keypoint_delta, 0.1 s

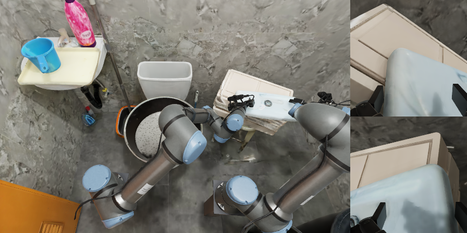R 740 980 682, -26 67 69, 83 52 -19, 88. L 426 980 707, 40 46 79, 85 -52 -13, 87. Camera 1666, 1 86 51, 100 -1 0

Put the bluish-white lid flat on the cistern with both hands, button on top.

R515503504494490500488500501 L488499495507489500506504499
